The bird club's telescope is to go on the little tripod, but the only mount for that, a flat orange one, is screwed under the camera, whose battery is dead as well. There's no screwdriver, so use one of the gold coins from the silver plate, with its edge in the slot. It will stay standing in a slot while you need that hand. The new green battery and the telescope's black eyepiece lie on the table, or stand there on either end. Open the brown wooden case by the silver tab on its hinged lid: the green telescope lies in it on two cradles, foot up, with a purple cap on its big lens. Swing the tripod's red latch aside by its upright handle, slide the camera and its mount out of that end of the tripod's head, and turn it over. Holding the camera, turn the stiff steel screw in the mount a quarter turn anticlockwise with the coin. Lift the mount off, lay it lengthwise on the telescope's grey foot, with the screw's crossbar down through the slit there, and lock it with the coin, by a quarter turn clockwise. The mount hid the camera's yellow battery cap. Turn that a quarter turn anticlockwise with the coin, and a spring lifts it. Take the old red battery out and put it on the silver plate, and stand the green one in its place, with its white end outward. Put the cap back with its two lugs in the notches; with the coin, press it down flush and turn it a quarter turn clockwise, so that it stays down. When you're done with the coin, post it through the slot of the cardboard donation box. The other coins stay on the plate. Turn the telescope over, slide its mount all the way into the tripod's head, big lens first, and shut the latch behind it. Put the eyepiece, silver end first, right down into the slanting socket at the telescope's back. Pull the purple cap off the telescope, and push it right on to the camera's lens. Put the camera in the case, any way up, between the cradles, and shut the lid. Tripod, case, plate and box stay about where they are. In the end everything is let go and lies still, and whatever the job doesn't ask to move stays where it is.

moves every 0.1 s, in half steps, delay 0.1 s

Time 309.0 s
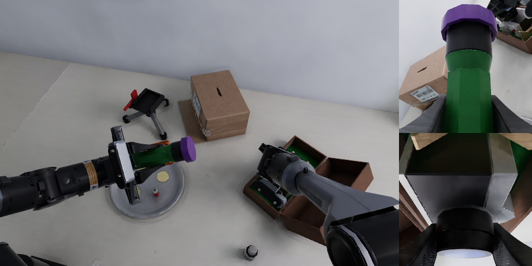C552 R566656341546577544431501572046 L478625331579535551524559423036

R501520496
R500520494
R498520494
R498520494
R498520492
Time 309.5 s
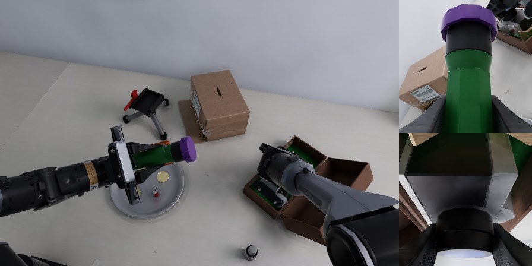C552 R567656342547577544431501572046 L478625331579535551524559423036

R498520492
R498520492
R498520492
R498520494
R498520494
R500518494
R500518492
R500518492
R500518492
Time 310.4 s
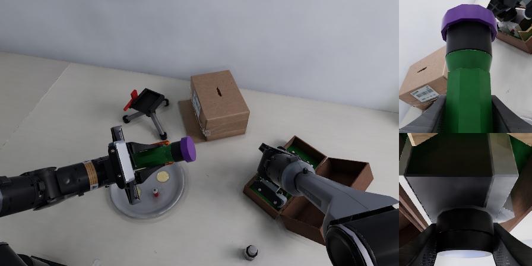C552 R567656342547576545430501572046 L478625331579535551524559423036

R500516492
R500516492
R500516492
R500516492
R500516492
R500516492
R500516492
R500514492
R500500500500500500490
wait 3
R500502500500500500521
R500502500500500500521
R499500498500500500517
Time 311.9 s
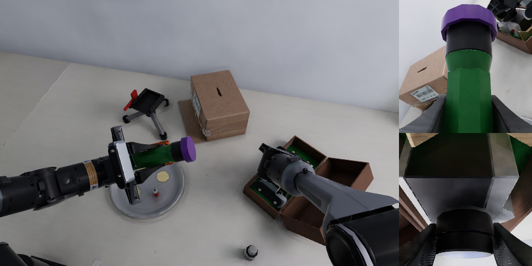C552 R566657342546577545431500572064 L478625331579535551524559423036

R500496500
R500496500
R500496500
R500496500
R496486499
R493476496
R487456491
R486434487
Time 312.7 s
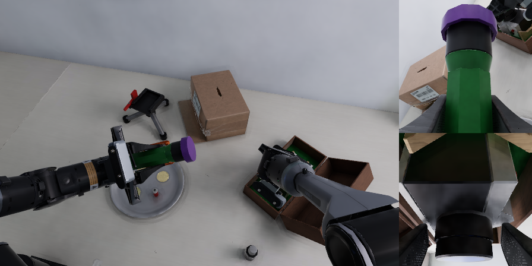C552 R566657341546577544431500572065 L478625331579535551524559423036

R487426483503506505510
R487430483505512511511
R493448481507522519505
R496462478509530527500
R496472478510536530500
